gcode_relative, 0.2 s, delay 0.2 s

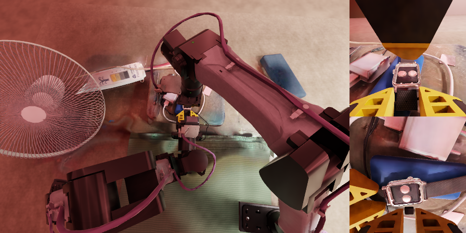R 349 -14 58, 1 0 -100, 100 -9 1, 7. L 306 -12 26, 99 7 -9, 7 -100 -1, 20. Camera 153 1 544, 26 5 -96, 11 -99 -3

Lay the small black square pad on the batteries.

T1 G91 G1 X0.4 Y-0.4 Z0.5 A0.0 B0.0 C0.0 S3.4
T2 G91 G1 X0.0 Y0.0 Z0.0 A0.0 B0.0 C0.0 S15.2
